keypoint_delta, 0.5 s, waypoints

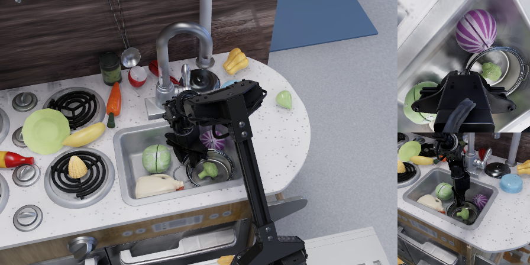R -20 894 595, 12 99 -8, 85 -14 -51, 18. Camera 862, 0 80 60, 100 0 0

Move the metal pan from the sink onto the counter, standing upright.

R500460505513498493482504511
